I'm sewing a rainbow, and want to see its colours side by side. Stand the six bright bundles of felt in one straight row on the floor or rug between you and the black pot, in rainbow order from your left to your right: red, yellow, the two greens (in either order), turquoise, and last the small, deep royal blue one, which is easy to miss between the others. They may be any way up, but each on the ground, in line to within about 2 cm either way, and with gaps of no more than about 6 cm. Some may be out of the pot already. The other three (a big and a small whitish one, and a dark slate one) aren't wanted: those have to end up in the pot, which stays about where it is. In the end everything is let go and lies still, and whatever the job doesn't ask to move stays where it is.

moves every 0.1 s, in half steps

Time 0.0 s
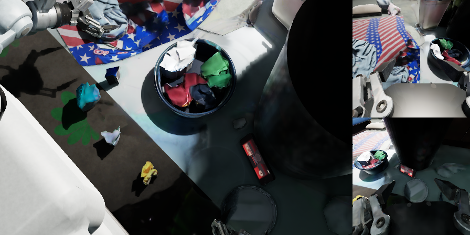C574 R546784264543560567585498447102e467688154 L455782407572558537547498412102e341723312

L498520479495502511500
L494540459491506522500
L498542449490508526500
L497542451490508526500
L501538449491508524500
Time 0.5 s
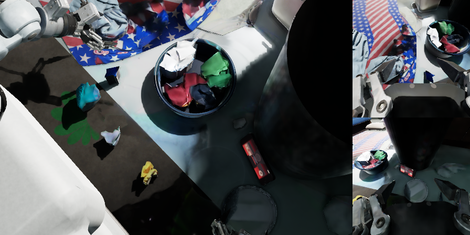C574 R546784264543560567585498447102e467688154 L453791398562573529544499410102e340722315

L498542449491508524500e485482557
L500542448490508526460e455424650
L494546448490510529460
L490532464495510520460e489432629
L495530465496508516475
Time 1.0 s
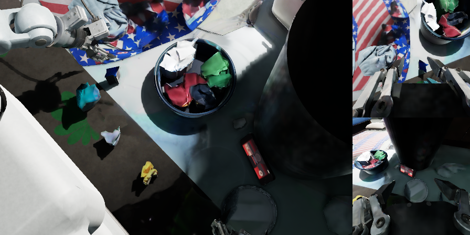C574 R546784264543560567585498447102e467688154 L452802386546587519539500408057e335707345

L496532466493506516487
L498528468493506516495e530466585
L497516486498504511500e521468566
L498514487497504509500
L498516484497502509500
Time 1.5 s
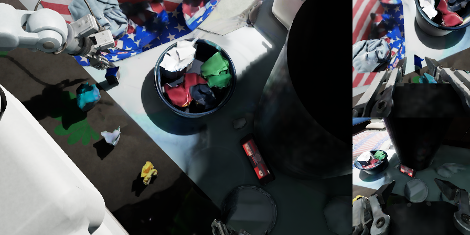C574 R546784264543560567585498447102e467688154 L451807380537592514536500407048e340702359

L497516486497502509500e521488536
L497512489497502509500e521484536
L497510494499502507500
L498510490497502506500
L497512492497502506500
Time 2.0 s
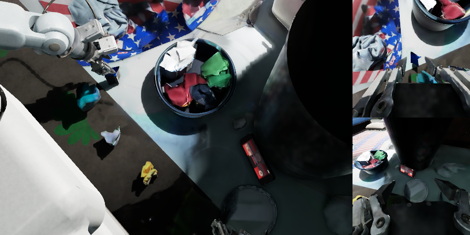C574 R546784264543560567585498447102e467688154 L451810376531594511535499406048e345701365

L497510494500502506500
L497506497
Le506492514
Le503492511
L499500504
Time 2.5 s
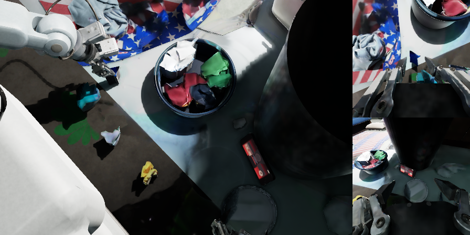C574 R546784264543560567585498447102e467688154 L451811375530595511534500406048e347700368

hold
hold
L499526504
L499552504497500500500
L497562500
L497558503e527510515
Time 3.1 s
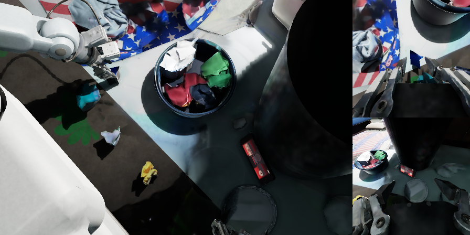C574 R546784264543560567585498447102e467688154 L451820376530595510534499406048e349703367

L499546501e526502519
L496536502
L500532500
L501532496
L501520499500500500460e514500511
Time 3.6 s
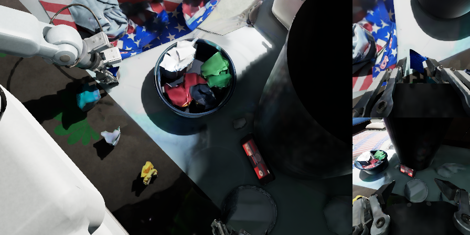C574 R546784264543560567585498447102e467688154 L450828376530595509535499406043e353705369

L500508500500500500460e510494512
L500500503501502501464
L499500501501500501475
L499500501500500500475
L500500497500500500475
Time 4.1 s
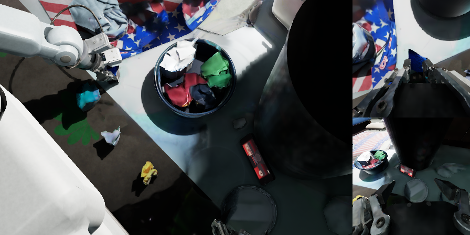C574 R546784264543560567585498447102e467688154 L450829376529595510534499406026e354704371

L500460500
L500420500
L507396501
L508396494
L507438493e491458522
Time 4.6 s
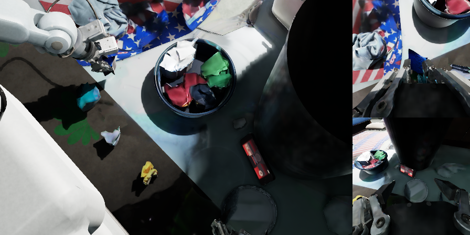C574 R546784264543560567585498447102e467688154 L450810377529595510535500406026e349695374

L507478496e502478516
hold
hold
hold
hold
L515500475500504500490
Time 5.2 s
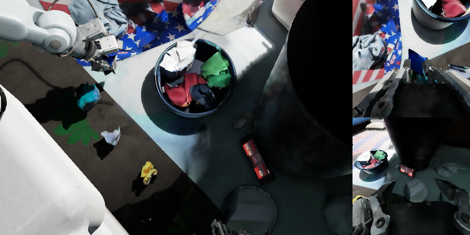C574 R546784264543560567585498447102e467688154 L450809376529595510534500406026e350693375

L527500451499508499490
L539498432499512499490
L535498437500510500490e533520509
L539498435499510499490e537518513
L538498437499512499490
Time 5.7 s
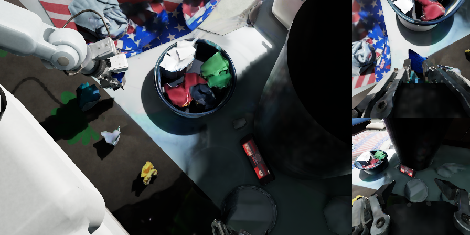C574 R546784264543560567585498447102e467688154 L459809362530595508526499404026e357699376

L536500435499512499490
L536500435500510500490
L535500437500510500490e547522508
L537498434499510499490e551516515
L536498441500512500490
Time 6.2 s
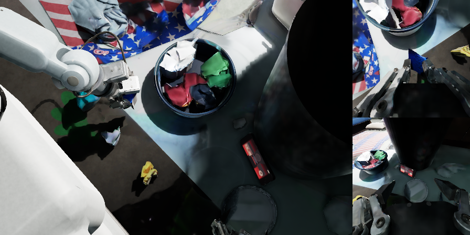C574 R546784264543560567585498447102e467688154 L467809346530595505518500402026e366705376

L536498435499512499490
L535498437500510500490
L535500437500510500490e557522504
L536500435499510499490e564514508
L535500445500512500490
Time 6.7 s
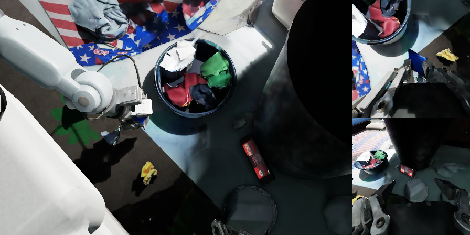C574 R546784264543560567585498447102e467688154 L476808331531595502509499400026e379712376

L533502441500512500490
L533502441500510500490
L532502440500510500490e568514498
L533502438500510500490e576508500
L536502444503512500490
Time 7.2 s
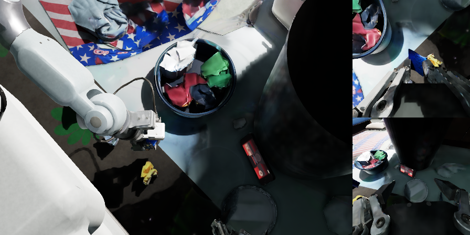C574 R546784264543560567585498447102e467688154 L485808315531595499500499400026e394717373

L535502442501510501490
L532504442500510500490e569508488
L533506441500512500490e576500492
L534510447501514501490
L534512444500514500490
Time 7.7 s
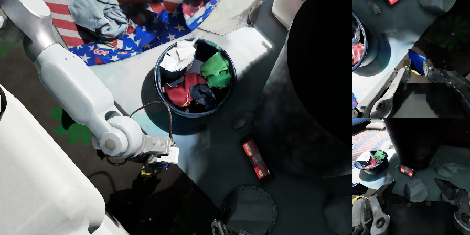C574 R546784264543560567585498447102e467688154 L493809300531595496490499401026e410720369

L532518445500514500490
L532522445501514501490e580492482
L530534451503508500490e581490480
L531540461
L516556474
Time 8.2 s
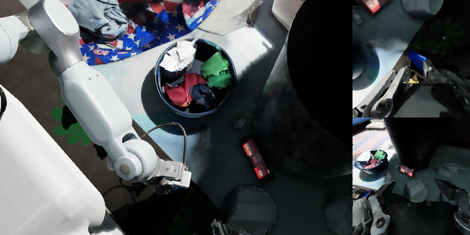C574 R546784264543560567585498447102e467688154 L501817287531595494482499402026e425721362

L509564481e536502476
L498558496e532494489
L502542504
L503522506500500500524
L503506500500500500524
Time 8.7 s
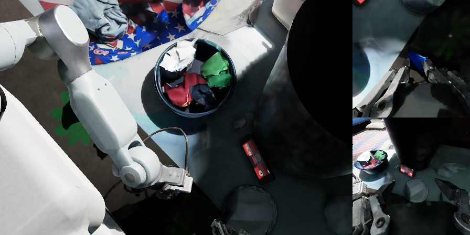C574 R546784264543560567585498447102e467688154 L501827286531595494483499402036e430721359

L500500497500500500520
L500500497500500500506
hold
hold
hold
L500464500
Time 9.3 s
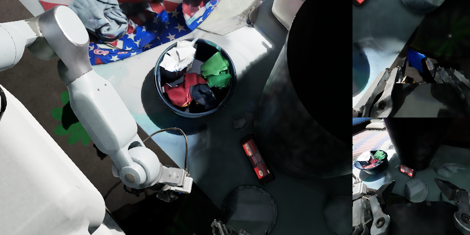C574 R546784264543560567585498447102e467688154 L501826286530595494483499402048e430720359

L500428500
L506412497
L506418497e524462530
L504440498499500499513e532458527
L506454503501502499513
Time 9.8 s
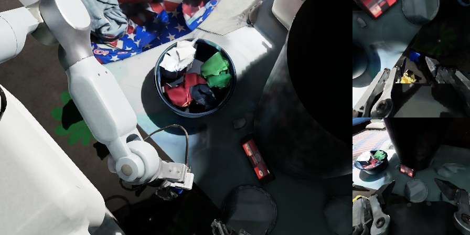C574 R546784264543560567585498447102e467688154 L501809286530595494483499401055e433714365

L501478499500502500509
L503492497
hold
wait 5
L500498500500504497500e503494506
L494500500500518494500e512474519
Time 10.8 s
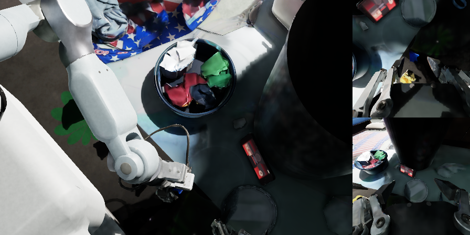C574 R546784264543560567585498447102e467688154 L501807285531595492479499402061e435711367

L480504503501534493500e524446536
L464508515504546493500e531422546
L440512529506552497500e533408550
L417518548506552505500e528400549
L407518561506548511500e521404542
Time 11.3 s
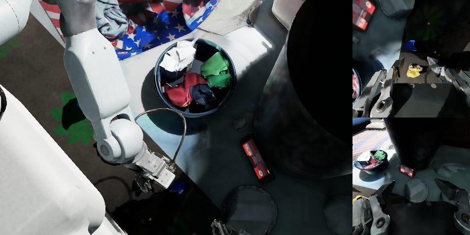C574 R546784264543560567585498447102e467688154 L488809290527594481441500419061e441693377

L416514564506538511500e515420531
L441508546506522508500e508448518
L472504521503510503500e504478507
L490500502
L496500499
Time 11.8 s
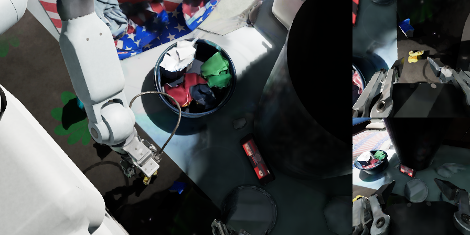C574 R546784264543560567585498447102e467688154 L479811297520596480431500428061e443683381

hold
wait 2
L496524504500492500500
L496546510500484500500
L492562512500488503500
L495562506
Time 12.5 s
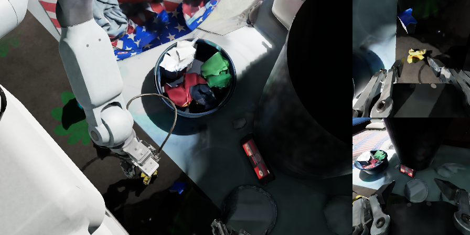C574 R546784264543560567585498447102e467688154 L478818298521596481435499424061e441688380

L499556504
L499550501
L499542501
L499534501
L499532501
